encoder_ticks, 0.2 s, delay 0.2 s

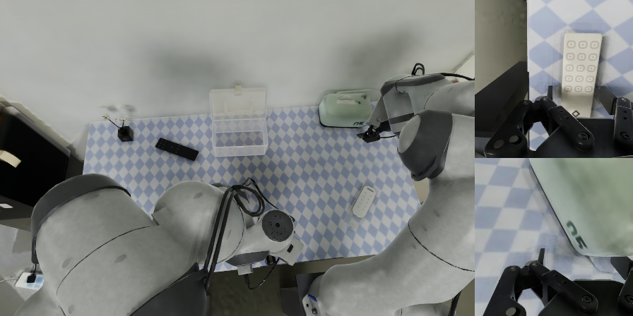R joints -25 36 -4 -112 56 147 46, 588 -511 20, 37 27 -89, 81 -57 17, 88. L joints -23 11 -30 -161 27 170 5, 179 -64 15, 1 -1 -100, 100 7 1, 66. Camera 74 35 950, 41 -4 -91, -9 -100 0
1766,2457,2003,773,2681,3723,2568,88,1783,2171,1703,213,2356,3979,2099,66

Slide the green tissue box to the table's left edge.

1773,2420,2012,716,2687,3748,2526,88,1783,2171,1703,213,2356,3979,2099,66
